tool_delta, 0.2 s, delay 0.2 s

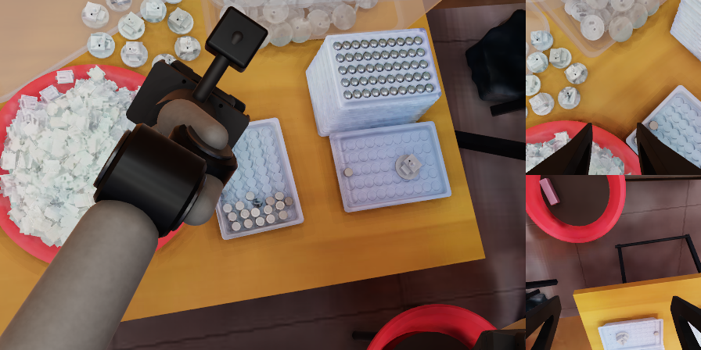R 359 550 -40, -4 100 0, -100 -4 -3, 90. L 63 617 232, 26 80 54, 86 6 -50, 36. Camera 710, 20 95 23, 98 -20 0

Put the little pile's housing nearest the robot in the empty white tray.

R500500500500500500499 L500455521509509483501
